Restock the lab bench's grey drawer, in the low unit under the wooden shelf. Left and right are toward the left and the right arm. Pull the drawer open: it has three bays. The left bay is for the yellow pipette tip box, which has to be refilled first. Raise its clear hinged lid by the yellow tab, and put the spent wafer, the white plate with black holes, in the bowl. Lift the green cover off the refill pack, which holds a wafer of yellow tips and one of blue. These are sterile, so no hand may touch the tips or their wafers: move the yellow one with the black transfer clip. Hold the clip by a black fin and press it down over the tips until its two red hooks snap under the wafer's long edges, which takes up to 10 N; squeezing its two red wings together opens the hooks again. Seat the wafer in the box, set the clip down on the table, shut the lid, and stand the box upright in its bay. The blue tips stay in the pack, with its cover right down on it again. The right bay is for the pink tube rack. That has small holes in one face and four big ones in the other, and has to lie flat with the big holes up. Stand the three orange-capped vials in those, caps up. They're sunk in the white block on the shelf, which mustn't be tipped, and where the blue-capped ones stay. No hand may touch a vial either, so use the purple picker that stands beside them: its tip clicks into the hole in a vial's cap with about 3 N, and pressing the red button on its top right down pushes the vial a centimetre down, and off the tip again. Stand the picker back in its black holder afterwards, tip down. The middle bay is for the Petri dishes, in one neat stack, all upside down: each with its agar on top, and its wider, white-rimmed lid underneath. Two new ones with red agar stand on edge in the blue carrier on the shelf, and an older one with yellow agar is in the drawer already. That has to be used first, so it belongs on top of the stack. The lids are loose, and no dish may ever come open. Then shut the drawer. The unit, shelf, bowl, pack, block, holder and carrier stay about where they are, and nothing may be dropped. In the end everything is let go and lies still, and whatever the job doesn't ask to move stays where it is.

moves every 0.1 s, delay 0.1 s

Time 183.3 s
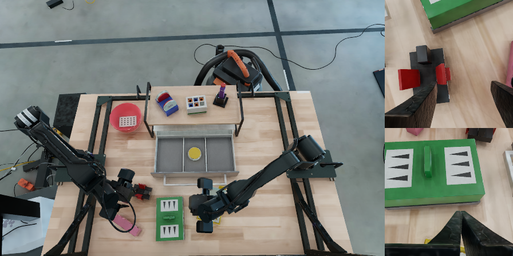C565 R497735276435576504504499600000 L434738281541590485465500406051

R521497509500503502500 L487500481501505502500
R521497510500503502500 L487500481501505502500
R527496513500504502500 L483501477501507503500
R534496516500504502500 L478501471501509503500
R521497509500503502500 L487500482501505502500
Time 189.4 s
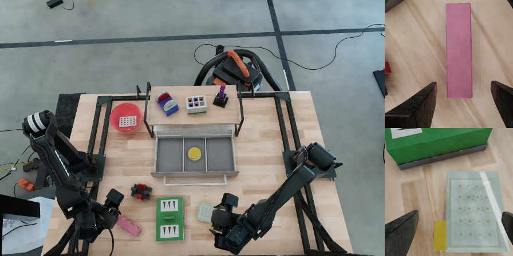C565 R515741265442580514524500597079 L421741264532593481450500414051

R495500508499500495500
R496499506499500495500
R496500506499500496500
R497499505499500497500
R497499504499500498500
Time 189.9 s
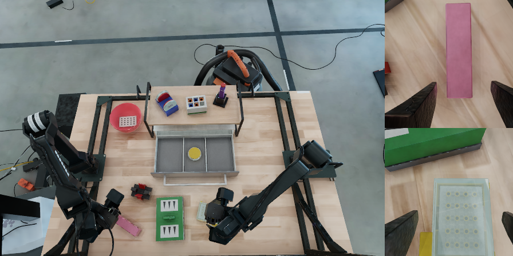C565 R513741269448584513524500597079 L421741264532593481450500414051

R497499503499500497500
R497499503
R497499504500500498500
R499500502
hold
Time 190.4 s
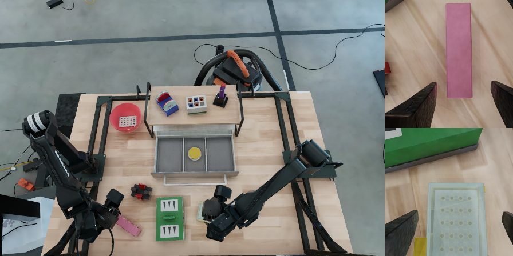C565 R512740270451587512524500597079 L421741264532593481450500414051

hold
hold
R493507500 L502510499
R487514501 L505520500500501499500
R487521502 L505526499
R489522502 L505525497
